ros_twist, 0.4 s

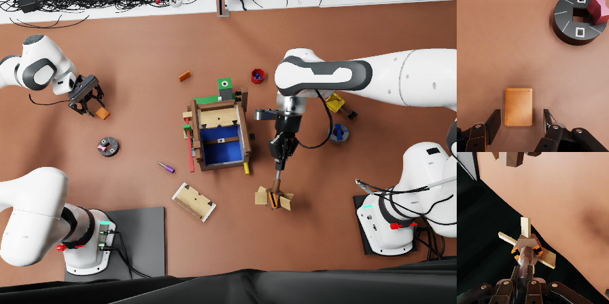R 126 -142 238, -80 18 -57, 28 -72 -63, 13. L 485 544 30, -24 -22 -94, -74 68 3, 56. Camera -165 28 1171, 35 -1 -94, -6 -100 -1

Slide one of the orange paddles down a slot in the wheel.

right_twist: {linear: {x: 0.000, y: 0.000, z: 0.000}, angular: {x: 0.00, y: 0.00, z: 0.00}}
right_gripper: {position: 0.000}
left_twist: {linear: {x: -0.004, y: -0.003, z: -0.016}, angular: {x: -0.01, y: -0.01, z: 0.00}}
left_gripper: {position: 0.056}
